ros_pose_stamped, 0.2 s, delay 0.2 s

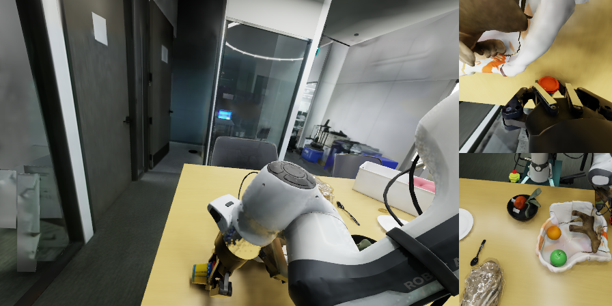R 374 471 24, 19 24 -95, -98 6 -18, 49. Camera 106 520 441, 93 -14 -33, -9 -98 16
pose: {position: {x: 0.3742, y: 0.4713, z: 0.0242}, orientation: {x: -0.684, y: 0.713, z: 0.020, w: 0.152}}
gripper: {position: 0.0489}

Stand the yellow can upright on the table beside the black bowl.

pose: {position: {x: 0.3733, y: 0.4678, z: 0.0300}, orientation: {x: -0.684, y: 0.714, z: 0.025, w: 0.151}}
gripper: {position: 0.0092}
